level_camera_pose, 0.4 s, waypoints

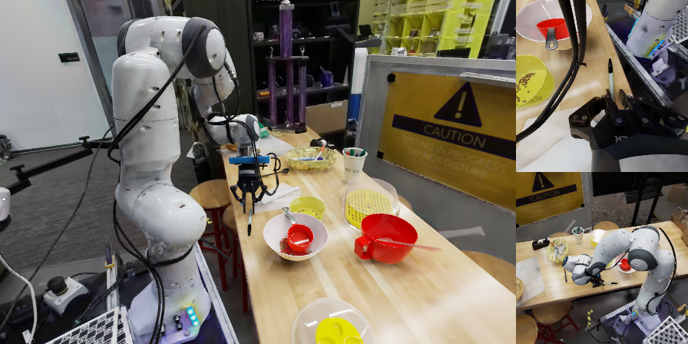R -62 531 723, -3 76 -65, -100 -1 3, 26. Camera 551, -3 47 88, 100 6 0
R485633431497576435400499503026

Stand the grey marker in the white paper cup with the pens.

R485635431498576435400499502026
